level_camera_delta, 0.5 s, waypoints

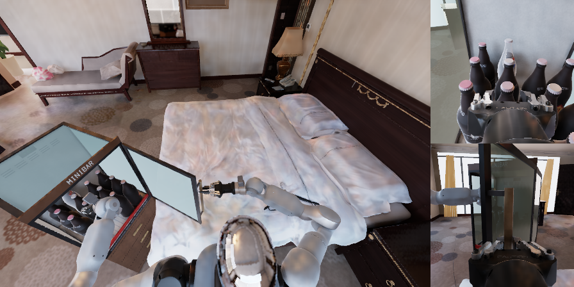R -72 841 457, -99 14 -1, -1 0 100, 17. L -732 943 422, -78 55 30, 36 -1 93, 55. Camera 1261, 1 72 70, 100 -1 0

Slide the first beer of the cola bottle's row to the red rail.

R503499504500501500483 L478517507500499500496
